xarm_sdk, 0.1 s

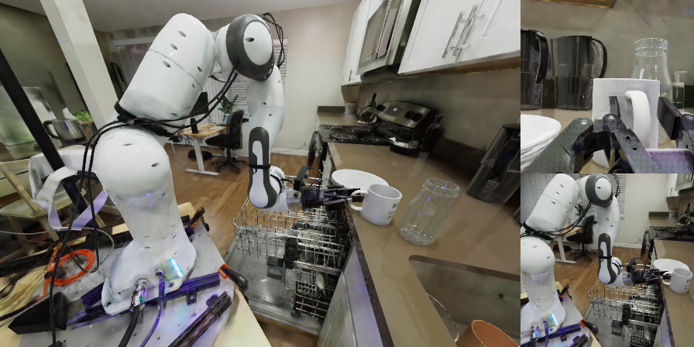R 523 -245 67, 48 -81 34, -86 -51 3, 37. Camera 28 -415 357, 52 72 -45, 81 -59 0
arm.set_servo_cartesian([522.6, -245.1, 66.8, 5.1, -69.9, 115.6])
arm.set_gripper_position(377)

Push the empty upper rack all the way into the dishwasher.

arm.set_servo_cartesian([519.1, -242.5, 64.2, 4.4, -71.3, 116.2])
arm.set_gripper_position(387)
